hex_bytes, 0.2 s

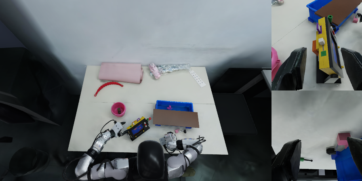R 276 1098 169, 41 91 11, -26 0 97, 65. L -74 941 226, 74 43 52, 58 0 -82, 50. Camera 1146, -1 88 47, 100 1 0

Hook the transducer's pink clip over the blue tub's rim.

7AF8398377B37EC74E00D800800800800800800617
